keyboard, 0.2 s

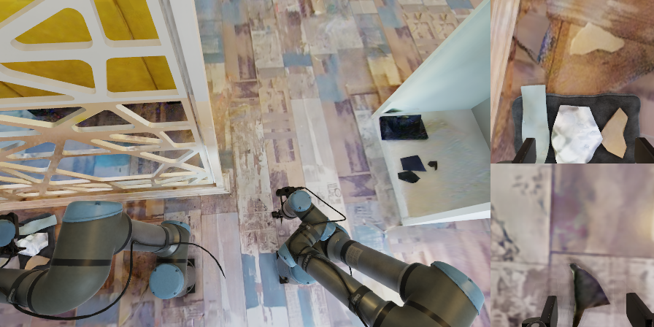R 226 1188 182, 0 100 0, 98 0 20, 62. L -806 1027 68, 0 100 0, 35 0 -94, 87. Camera 1210, 3 94 35, 100 -4 0

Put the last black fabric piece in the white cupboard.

R> f2 s1 x1
